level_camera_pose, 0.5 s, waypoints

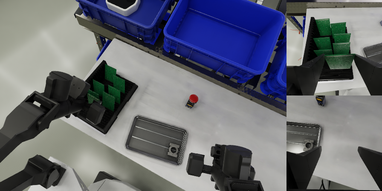R 240 646 37, 10 89 45, 98 -1 -20, 78. L -177 616 245, 37 78 51, 84 -4 -55, 57. Camera 770, 1 92 39, 100 -1 0
R560661259510589545598499480078 L456654311537578551584496445057

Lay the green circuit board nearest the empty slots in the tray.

L474653312535590526583484447048
